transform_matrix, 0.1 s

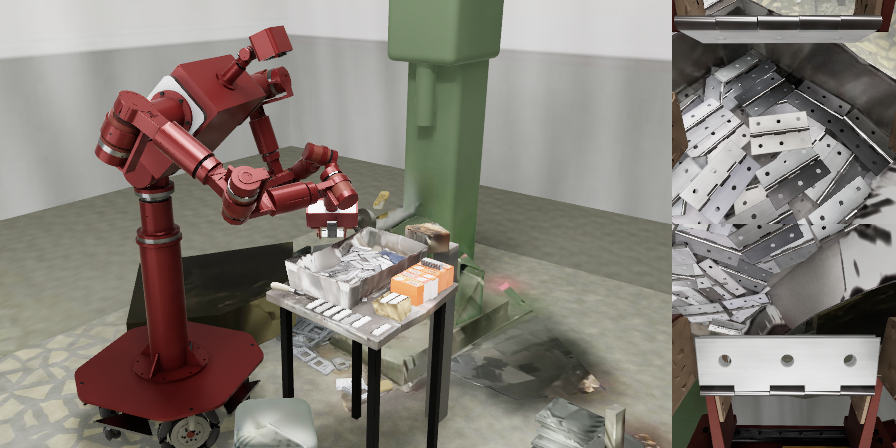R 379 15 169, -20 58 -79, -94 -34 0, 63. L 359 62 155, 27 -77 -58, -94 -34 0, 74. Camera 1001 -1681 858, -32 88 -34, 94 34 0
right matrix: 0.268 -0.941 -0.205 0.379 -0.739 -0.337 0.583 0.015 -0.618 -0.005 -0.786 0.169; gripper: 0.063
left matrix: 0.200 -0.941 0.274 0.359 -0.546 -0.340 -0.766 0.062 0.813 0.003 -0.582 0.155; gripper: 0.074

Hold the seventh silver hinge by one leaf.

right matrix: 0.263 -0.941 -0.212 0.378 -0.741 -0.338 0.580 0.014 -0.618 0.005 -0.786 0.166; gripper: 0.050
left matrix: 0.195 -0.939 0.282 0.362 -0.547 -0.343 -0.764 0.056 0.814 -0.005 -0.580 0.152
